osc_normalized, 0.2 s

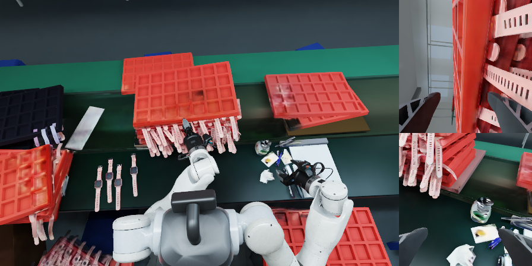R 255 -399 233, 75 31 -58, 39 -92 1, 82. L 472 25 294, 95 26 -15, -12 -14 -98, 56. Camera -105 -18 1165, 52 -2 -86, -7 -100 -2

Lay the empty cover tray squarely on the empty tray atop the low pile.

[0.000, 0.000, 0.000, 0.000, 0.000, 0.000, -1.00, 0.104, 0.028, -0.041, 0.030, -0.124, 0.010, -0.33]
